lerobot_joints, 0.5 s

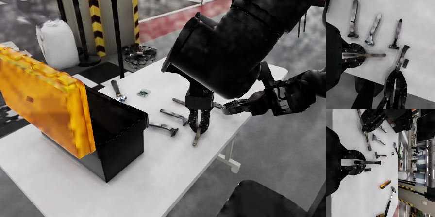R joints 23 -16 47 -86 -15 -13 -45, 245 -68 26, 84 -2 -55, -1 -100 2, 15. L joints -26 29 -69 -106 7 80 -25, 267 83 17, -1 -13 -99, -95 -32 5, 12. Camera -36 663 544, 51 -65 -57, -79 -62 0
{"right_j1.pos": 23.0, "right_j2.pos": -16.3, "right_j3.pos": 47.0, "right_j4.pos": -85.7, "right_j5.pos": -14.7, "right_j6.pos": -12.7, "right_j7.pos": -44.9, "right_grip.pos": 14, "left_j1.pos": -26.1, "left_j2.pos": 28.7, "left_j3.pos": -68.8, "left_j4.pos": -106.5, "left_j5.pos": 7.1, "left_j6.pos": 80.3, "left_j7.pos": -25.4, "left_grip.pos": 11}

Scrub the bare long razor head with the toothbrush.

{"right_j1.pos": 20.6, "right_j2.pos": -17.0, "right_j3.pos": 49.7, "right_j4.pos": -83.0, "right_j5.pos": -17.0, "right_j6.pos": -14.7, "right_j7.pos": -46.3, "right_grip.pos": 28, "left_j1.pos": -26.2, "left_j2.pos": 28.2, "left_j3.pos": -69.2, "left_j4.pos": -105.8, "left_j5.pos": 7.0, "left_j6.pos": 80.2, "left_j7.pos": -25.4, "left_grip.pos": 27}
